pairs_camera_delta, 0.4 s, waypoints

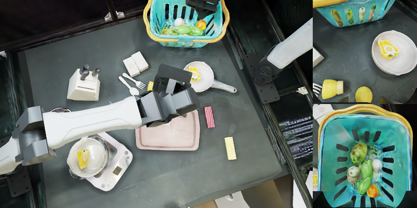R 152 -309 663, -35 20 92, 0 -98 22, 44. L 45 -25 699, 21 -46 86, 95 29 -8, 60. Camera 723, 0 -22 -97

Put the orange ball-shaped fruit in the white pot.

R: position x=+1 y=-5 z=-27 rotation rx=-0.5 ry=-0.1 rz=+0.0 grip=+1 | L: position x=+1 y=+2 z=+20 rotation rx=-1.0 ry=-0.9 rz=+0.7 grip=-1
